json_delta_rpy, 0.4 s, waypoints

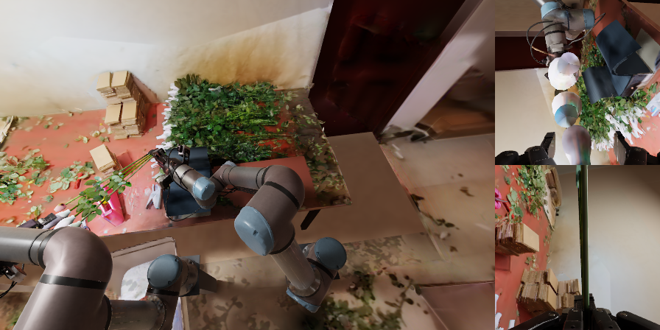R 436 354 353, 67 73 -9, 17 -4 98, 7. L 164 621 387, 76 -61 -23, -12 21 -97, 66. Camera -127 -3 1103, 52 -3 -85, -10 -100 -2

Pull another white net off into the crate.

{"right": {"position": {"x": 0.1, "y": -0.1, "z": 0.0}, "grip": 0.00}, "left": {"position": {"x": 2.0, "y": -2.3, "z": 0.0}, "rotation": {"roll": -0.3, "pitch": 0.4, "yaw": -0.4}}}
